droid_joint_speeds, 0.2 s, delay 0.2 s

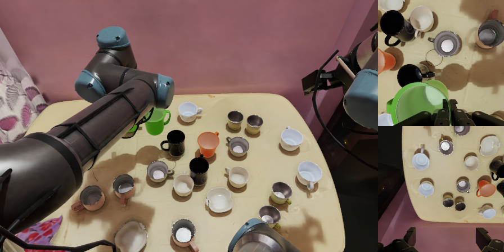R joints 44 -126 110 -94 -70 -42, 375 -313 438, 48 0 -88, 1 100 0, 88. L joints 68 -81 104 -116 -96 -33, 544 142 190, 2 -11 -99, -18 98 -12, 5. Camera -72 38 880, 63 -5 -77, -8 -100 0

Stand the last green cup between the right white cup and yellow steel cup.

[0.00, 0.00, 0.00, 0.00, 0.00, 0.00, 0.00, -0.25, 0.42, -0.58, 0.11, 0.05, -0.55, 1.00]
